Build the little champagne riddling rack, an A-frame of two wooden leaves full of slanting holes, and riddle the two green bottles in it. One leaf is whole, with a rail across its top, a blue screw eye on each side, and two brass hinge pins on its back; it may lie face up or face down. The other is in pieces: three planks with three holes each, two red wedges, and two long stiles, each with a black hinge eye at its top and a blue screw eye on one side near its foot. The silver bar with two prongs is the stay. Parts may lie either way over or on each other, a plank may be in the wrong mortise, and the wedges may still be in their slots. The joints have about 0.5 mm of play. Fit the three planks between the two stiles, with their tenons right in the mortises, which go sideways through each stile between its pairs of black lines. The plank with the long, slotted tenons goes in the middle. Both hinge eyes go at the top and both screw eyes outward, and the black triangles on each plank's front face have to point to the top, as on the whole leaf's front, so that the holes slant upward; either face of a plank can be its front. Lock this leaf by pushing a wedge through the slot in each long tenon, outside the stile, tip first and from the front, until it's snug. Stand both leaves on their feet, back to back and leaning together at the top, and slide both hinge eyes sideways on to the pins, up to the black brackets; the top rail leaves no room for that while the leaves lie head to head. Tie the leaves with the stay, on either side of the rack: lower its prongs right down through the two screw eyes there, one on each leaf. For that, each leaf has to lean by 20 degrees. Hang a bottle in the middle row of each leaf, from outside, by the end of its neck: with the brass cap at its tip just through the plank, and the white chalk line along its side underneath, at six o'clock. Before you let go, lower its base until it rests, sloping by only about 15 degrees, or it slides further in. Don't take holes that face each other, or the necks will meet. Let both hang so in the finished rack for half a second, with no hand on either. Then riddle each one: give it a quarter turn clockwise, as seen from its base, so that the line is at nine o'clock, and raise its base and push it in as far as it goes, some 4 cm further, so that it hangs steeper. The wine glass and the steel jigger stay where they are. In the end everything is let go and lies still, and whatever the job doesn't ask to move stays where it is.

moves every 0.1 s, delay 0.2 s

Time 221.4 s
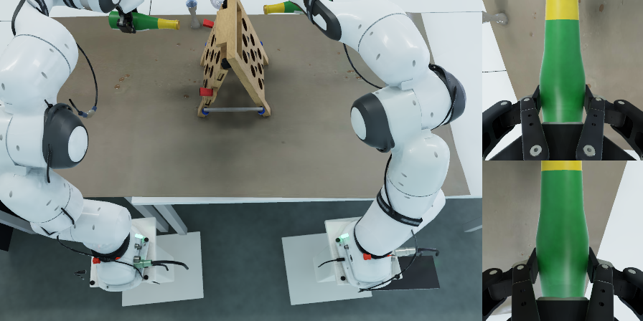C567 R549722473506596529483473595055e583660339 L415721455491596527484525404055e396654320

R491488466541486494490 L525489468544510521490
R482493462532486498490 L524491470533508515490
R479493462528487499490 L526490467533509516490
R481489469524489499490 L513485480524506512490
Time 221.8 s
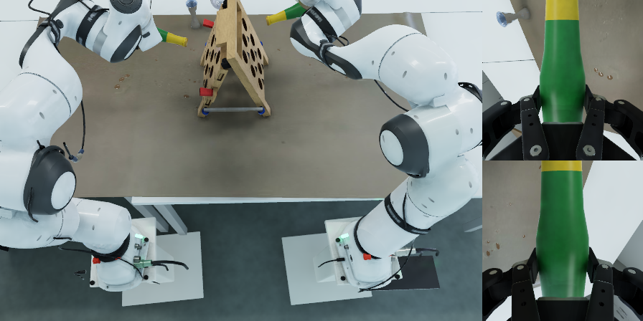C567 R550721469513578562468444577055e592653324 L422722447479578558471552420055e396652301

R483486475525490498490 L517482483529506515490
R483486478524490498490 L513482488523506512490
R483487477525491496490 L522483484528506515490
R483486478523491497490 L516484487521505512490
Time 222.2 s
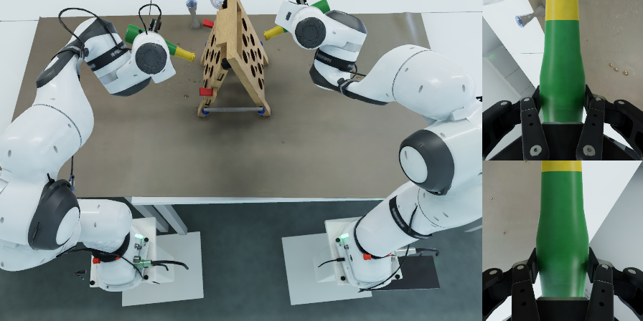C567 R548721463512559580458430558055e597651317 L427722441473559576460565435055e401654289

R484486475527491494490 L522484482526505515490
R486483477523493495490 L516483487520505512490
R485484473528493493490 L520485487520505512490
R482483469533493490490 L522487487520504513490
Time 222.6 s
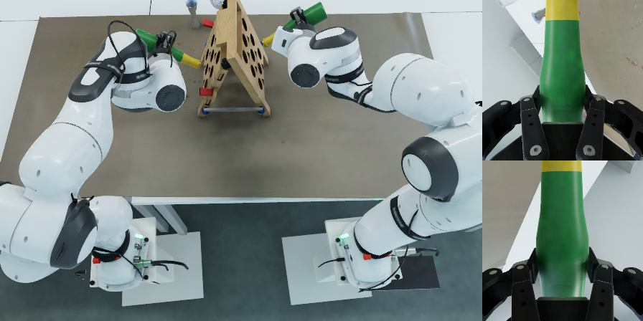C567 R545721460511536593448423536055e597651314 L433722437471540587450571450055e408656282

R479488469531494491490 L521489491517503511490
R475494468527494493490 L521491494514502508490
R474498476517494496490 L516490498510502506490
R475501485510495498490 L511488502508502504490
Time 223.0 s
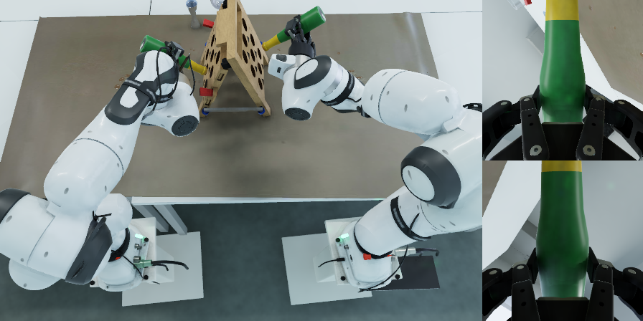C567 R542719454511504599437423510055e595651313 L439724433470527591443571460055e414659279

R478501492505495500490 L507486504507502503490
R481500496503495501490 L506485505506502503490
R484498496502496502490 L506485505506502503490
R486496497502496502490 L507485504506502503490
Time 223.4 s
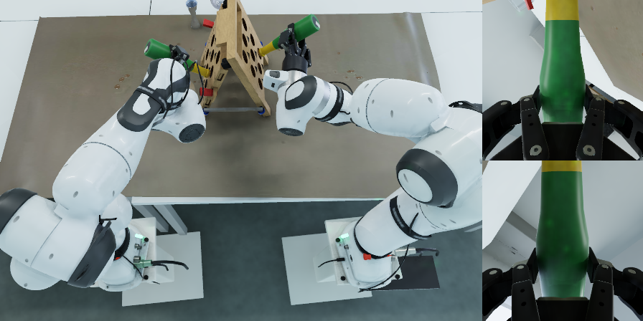C567 R539721451510497599435425504055e593651314 L440725432469525592442571461055e415659278

R486495497502496503490 L507485504506502503490
R486495497502496503490 L508485504506503503490
R486495497502496502490 L507485504505502502490
R486495496502496502490 L505487503504501501490
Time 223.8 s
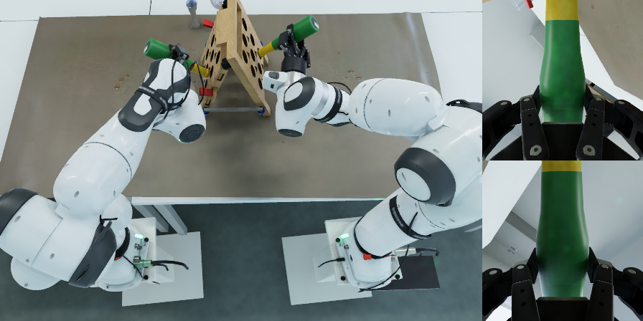C567 R539722451510496599435424504055e592651314 L440724433470523592441571463055e416660278

R489496497501496502490 L503490501
R493497498 L501495500
R497498500
hold
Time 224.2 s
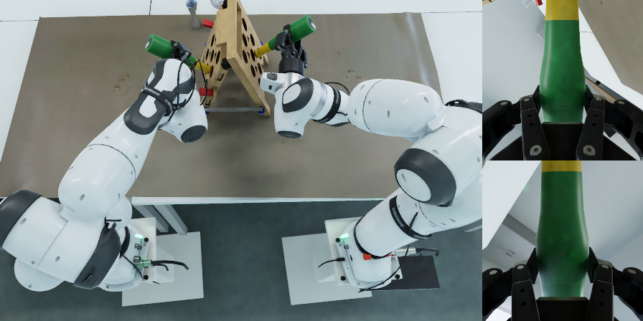C567 R535721450507495600436423500055e592651314 L442721434470519593439572466055e417660278

L499502500
L499502500
L499502499
L499502499
L500503499
R501500499 L500503499
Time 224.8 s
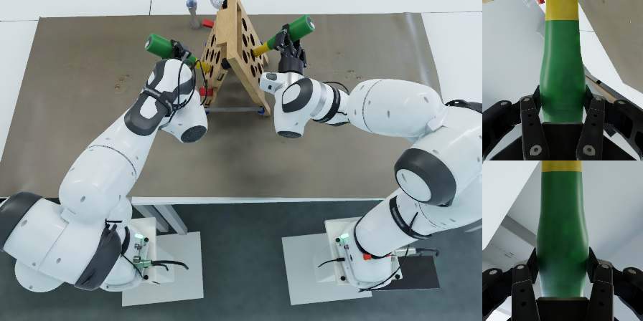C567 R535721450506495600436423500055e592651314 L442720434470519594439572466055e418660277

R499501499 L502505499499501500490
R498503499 L504506499
R496505499 L507508499
R493507498 L509509499
